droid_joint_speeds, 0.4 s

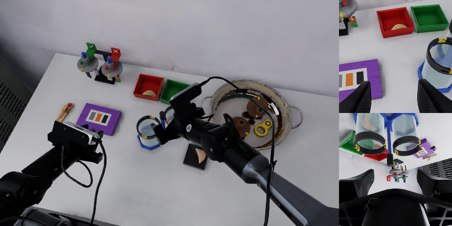R joints 45 97 -69 14 18 -10, 329 59 182, 45 60 -66, -76 65 7, 84. L joints -7 39 -21 -15 18 15, 241 244 199, 82 -18 -55, -22 -98 -1, 39. Camera 22 -10 796, 47 10 -88, 20 -98 0

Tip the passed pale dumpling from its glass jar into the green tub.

[0.00, 0.20, -0.32, -0.19, 0.28, 0.02, 0.14, 0.00, 0.00, 0.00, 0.00, 0.00, 0.00, 0.60]
